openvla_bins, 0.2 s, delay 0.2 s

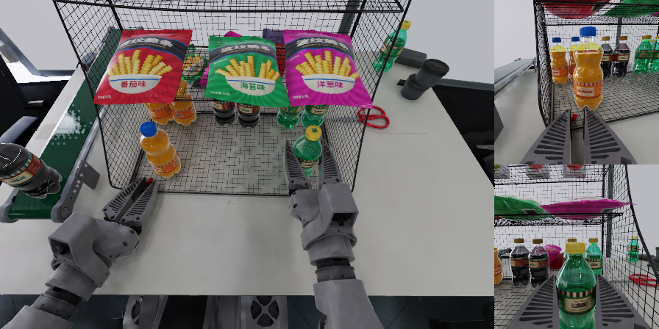R 127 -38 501, -3 -81 59, 100 -2 2, 68. L -231 47 531, 24 -66 71, 97 21 -13, 23. Camera 494, 0 -53 -85

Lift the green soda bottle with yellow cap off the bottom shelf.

128 128 128 128 128 128 130 128 128 128 128 128 128 51
